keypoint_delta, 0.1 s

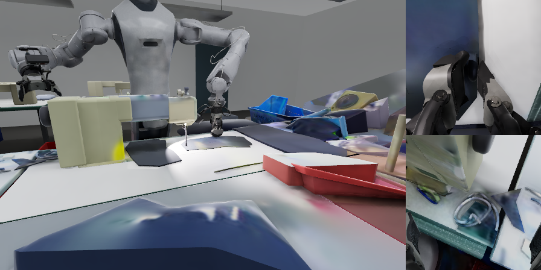R -615 78 819, 57 59 -57, -71 2 -70, 121. L 66 291 1048, 0 100 0, -26 0 96, 8. Camera 308, 0 27 96, 100 0 0

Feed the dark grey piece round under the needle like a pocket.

L500499500494499521506499478
